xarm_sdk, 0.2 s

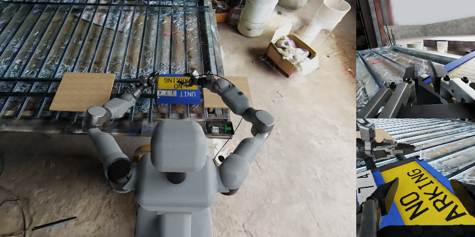R 726 -20 202, 48 80 -35, 86 -51 0, 80. L 794 151 173, 80 -60 4, -60 -80 0, 16. Camera -197 8 1206, 51 -1 -86, 2 -100 3
right.set_servo_cartesian([726.1, -20.1, 201.8, -180.0, -69.5, 59.1])
right.set_gripper_position(674)
left.set_servo_cartesian([794.4, 151.2, 172.5, 5.9, -87.8, 137.4])
left.set_gripper_position(133)

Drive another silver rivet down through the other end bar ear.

right.set_servo_cartesian([709.7, -43.5, 225.7, -179.9, -69.7, 59.3])
right.set_gripper_position(678)
left.set_servo_cartesian([767.7, 168.1, 182.3, 10.4, -87.8, 132.6])
left.set_gripper_position(137)
